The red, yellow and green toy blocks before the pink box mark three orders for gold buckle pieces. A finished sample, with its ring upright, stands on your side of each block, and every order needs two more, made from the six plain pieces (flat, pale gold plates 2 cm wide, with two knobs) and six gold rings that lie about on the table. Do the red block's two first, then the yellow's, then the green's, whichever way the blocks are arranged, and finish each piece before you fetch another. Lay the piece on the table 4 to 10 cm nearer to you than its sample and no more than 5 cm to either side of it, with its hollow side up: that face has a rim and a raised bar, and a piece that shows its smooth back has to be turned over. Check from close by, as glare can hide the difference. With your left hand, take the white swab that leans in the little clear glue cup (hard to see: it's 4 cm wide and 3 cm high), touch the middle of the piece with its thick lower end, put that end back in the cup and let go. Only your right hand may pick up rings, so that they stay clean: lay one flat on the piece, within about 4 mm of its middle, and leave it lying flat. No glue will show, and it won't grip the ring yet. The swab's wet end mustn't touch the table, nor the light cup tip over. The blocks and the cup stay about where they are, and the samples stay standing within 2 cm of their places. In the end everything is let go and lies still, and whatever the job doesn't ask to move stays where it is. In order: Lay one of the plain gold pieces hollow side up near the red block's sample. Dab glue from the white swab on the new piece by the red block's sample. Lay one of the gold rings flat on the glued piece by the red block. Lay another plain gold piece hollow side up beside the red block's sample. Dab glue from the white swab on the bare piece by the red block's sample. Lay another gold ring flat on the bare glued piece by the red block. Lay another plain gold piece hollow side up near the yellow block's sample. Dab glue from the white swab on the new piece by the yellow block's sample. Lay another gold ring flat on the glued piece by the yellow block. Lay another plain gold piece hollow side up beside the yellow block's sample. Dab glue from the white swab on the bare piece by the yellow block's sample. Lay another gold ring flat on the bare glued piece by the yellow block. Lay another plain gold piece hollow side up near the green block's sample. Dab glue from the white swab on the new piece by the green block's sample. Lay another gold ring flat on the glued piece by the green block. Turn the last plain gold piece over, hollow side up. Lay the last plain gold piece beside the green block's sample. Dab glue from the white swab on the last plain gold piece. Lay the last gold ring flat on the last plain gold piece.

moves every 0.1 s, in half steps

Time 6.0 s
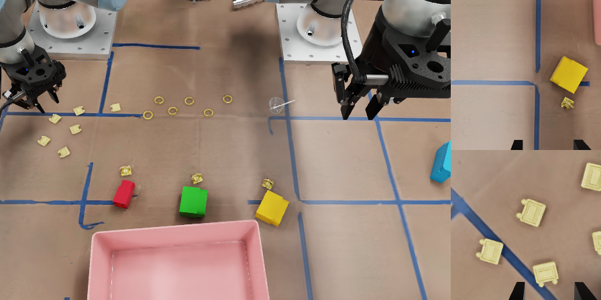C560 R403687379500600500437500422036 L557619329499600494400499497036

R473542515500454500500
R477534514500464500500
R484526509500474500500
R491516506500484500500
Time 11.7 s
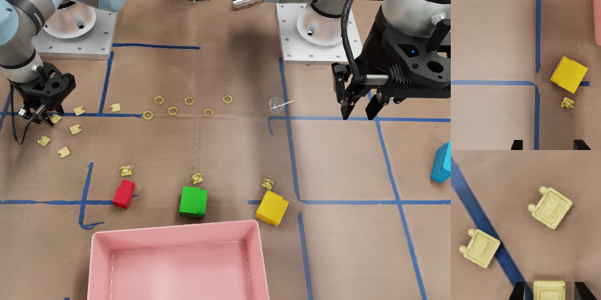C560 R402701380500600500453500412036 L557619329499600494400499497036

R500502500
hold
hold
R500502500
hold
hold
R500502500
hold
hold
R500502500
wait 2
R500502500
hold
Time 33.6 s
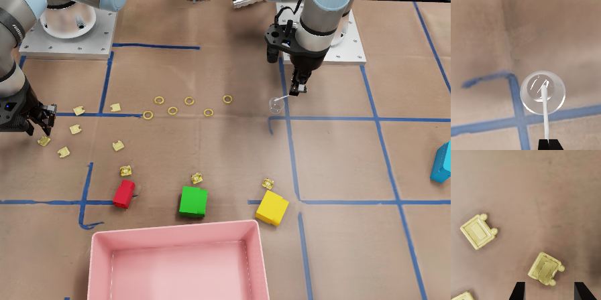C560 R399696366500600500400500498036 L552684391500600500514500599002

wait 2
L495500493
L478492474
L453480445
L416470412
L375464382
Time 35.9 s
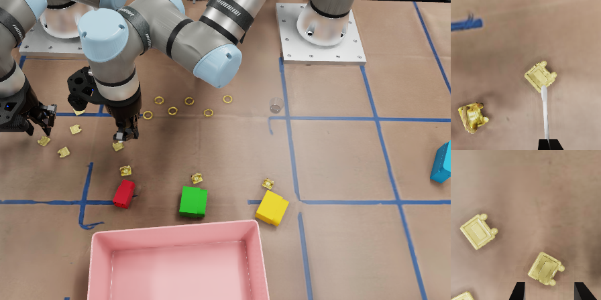C560 R399696366500600500400500498036 L455689359500600500514500599002

L485508505
L493506503
L498504502
hold
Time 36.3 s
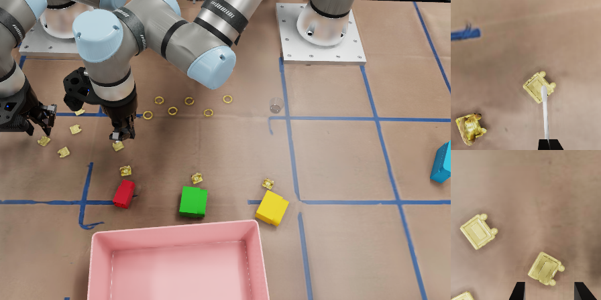C560 R399696366500600500400500498036 L454690360500600500514500599002

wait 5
L502502498
L501504496
L501504496
L499506494
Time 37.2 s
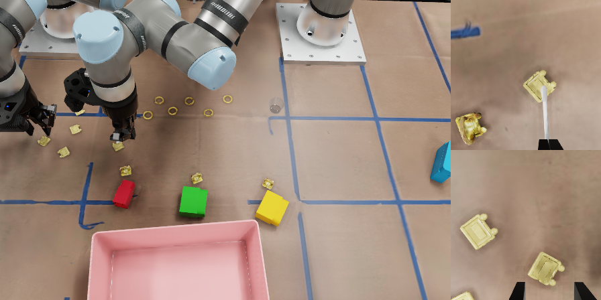C560 R399696366500600500400500498036 L454690360500600500514500599002

L499506496
L499508496
L498508498
L498508498
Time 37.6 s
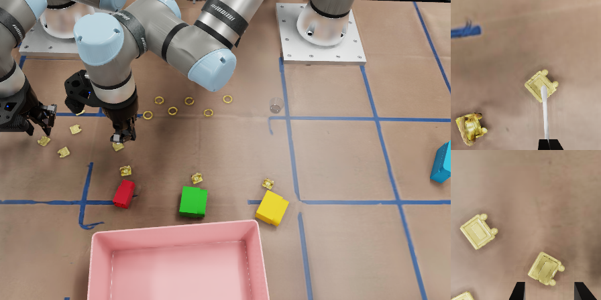C560 R399696366500600500400500498036 L454691359500600500514500599002

L498508498
L498506500
L498506500
L500506500
L500506500
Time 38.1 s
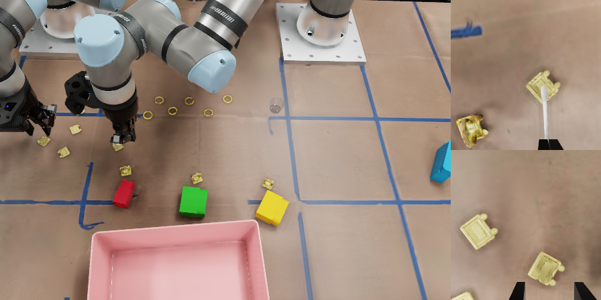C560 R399696366500600500400500498036 L454692359500600500514500599002

L500506500
L500506500
L500506500
L500504500
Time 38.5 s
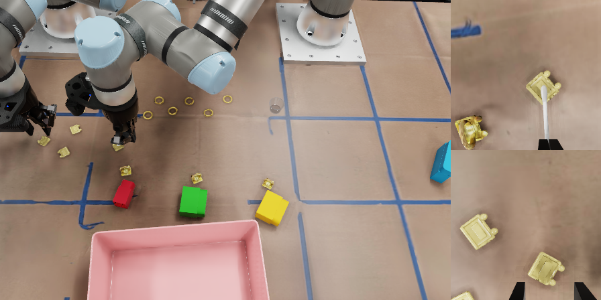C560 R399696366500600500400500498036 L454693359500600500514500599002

L500504500
L500500500
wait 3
L500468500
L500436500
L500436500
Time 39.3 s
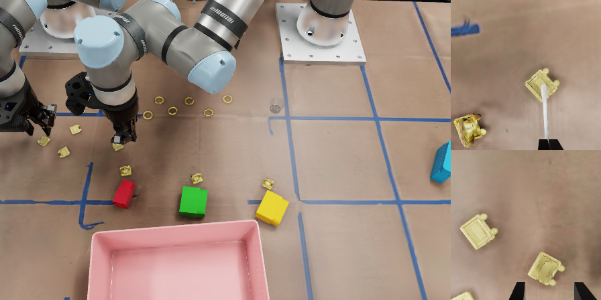C560 R399696366500600500400500498036 L454691359501600501514499599002

L498444498
L498464498
L498478498
L498486498
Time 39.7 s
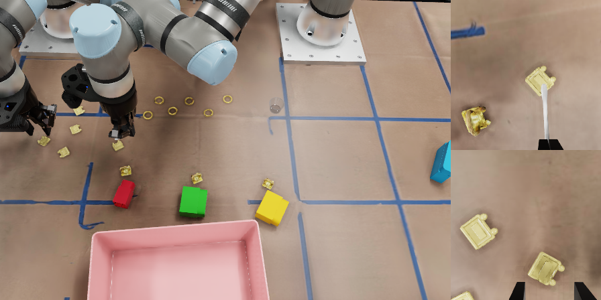C560 R399696366500600500400500498036 L454686359500600501514499599002

L498490498
L498494498
hold
hold
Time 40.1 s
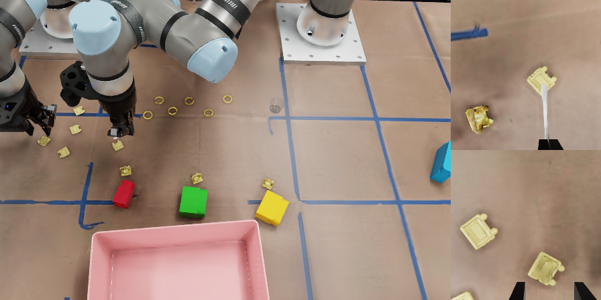C560 R399696366500600500400500498036 L454685359500600500514500599002

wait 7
L500504502
hold
hold
hold
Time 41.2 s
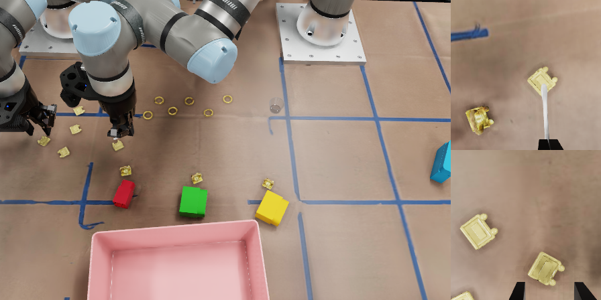C560 R399696366500600500400500498036 L454685359500600500514500599002

L513496498
L548488492
L602474484
L666458479498500500498
L726450484496500497498
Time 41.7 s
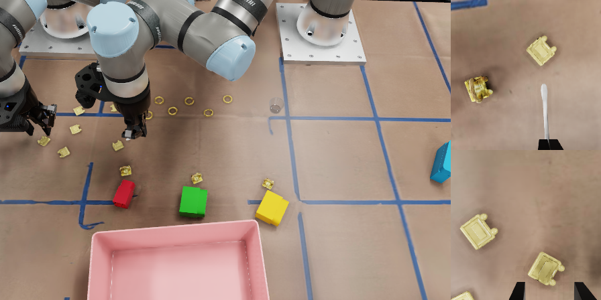C560 R399696366500600500400500498036 L462684358500600501514499599002

L778448502
L728460507
L750466531496502497498
L764476560497502495498
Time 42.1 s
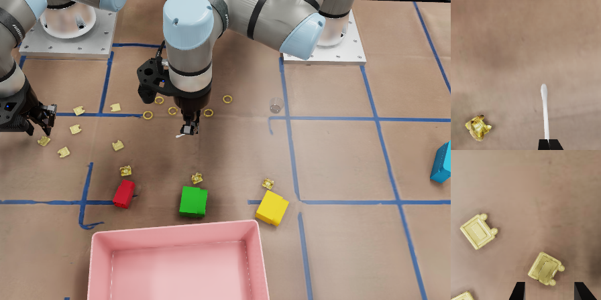C560 R399696366500600500400500498036 L495678358502600500515500599002

L712484555
L727494582
L727508606499502496498
L731522629
